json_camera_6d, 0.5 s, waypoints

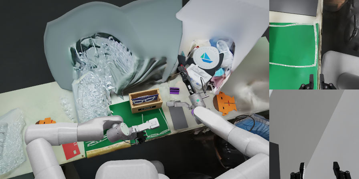R 235 -100 942, -41 -91 7, -41 12 -90, 58. L 53 247 1024, 50 24 84, 32 85 -43, 12. Camera 1133, -1 -44 -90
{"right": {"position": [0.235, -0.100, 0.942], "rotation": [-0.814, 0.397, 0.424, -0.413, 0.119, -0.903], "gripper": 0.058}, "left": {"position": [0.053, 0.247, 1.024], "rotation": [0.809, -0.478, -0.343, 0.317, 0.845, -0.430], "gripper": 0.012}}

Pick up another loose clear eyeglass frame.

{"right": {"position": [0.236, -0.100, 0.942], "rotation": [-0.814, 0.397, 0.424, -0.413, 0.119, -0.903], "gripper": 0.058}, "left": {"position": [0.086, 0.268, 1.090], "rotation": [0.845, -0.409, -0.344, 0.238, 0.864, -0.444], "gripper": 0.017}}
